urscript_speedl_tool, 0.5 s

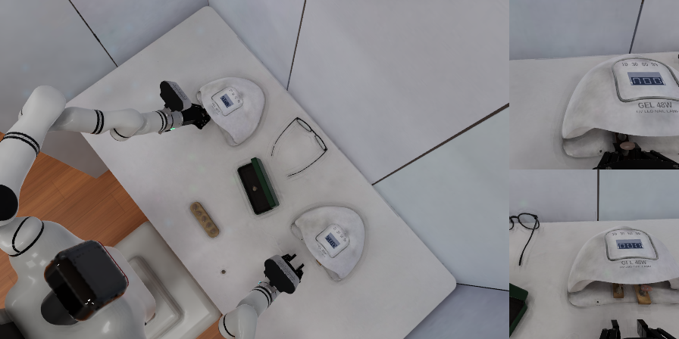R 124 1280 -23, 50 77 40, 62 0 -78, 28. L -148 1305 440, 55 76 36, 56 -1 -83, 17. Camera 1335, 0 98 19, 100 0 0

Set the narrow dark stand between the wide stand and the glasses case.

speedl(in_tool([0.000, 0.000, 0.000, 0.00, 0.00, 0.00]), a=5) # right
rq_move(140) # right
speedl(in_tool([-0.118, 0.058, -0.108, -0.35, 0.01, 0.41]), a=5) # left
rq_move(255) # left
